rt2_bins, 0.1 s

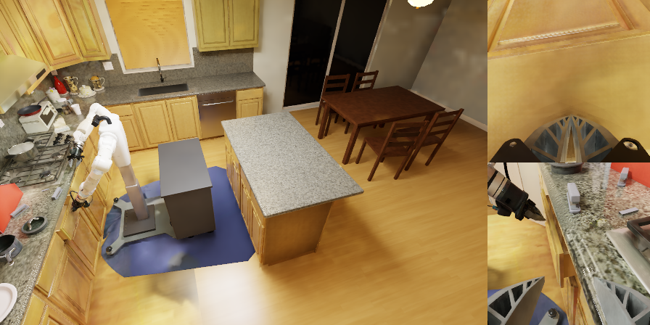R 376 34 60, 21 84 -50, 97 -24 0, 47. L 377 423 -104, 68 1 -73, 9 99 9, 0. Camera -608 2021 1444, -22 -74 -64, -96 28 0

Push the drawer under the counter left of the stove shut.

0 128 128 128 128 128 128 108 133 128 128 128 127 128 253
